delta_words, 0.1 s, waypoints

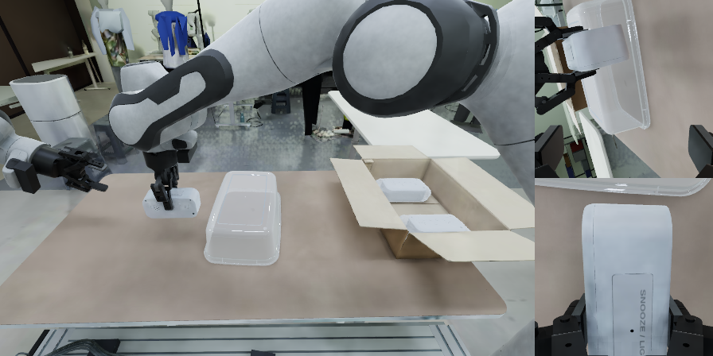R -260 416 522, -2 100 -4, 4 -4 -100, 44. L -459 386 577, 91 41 1, -40 90 20, 85. Camera 556, 0 56 83, 100 1 0

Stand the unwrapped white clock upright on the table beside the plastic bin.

R left 11 down 81 away 14 tipaway 2 cw 2 tipright 2 close 40 L right 0 tipaway 0 open 1
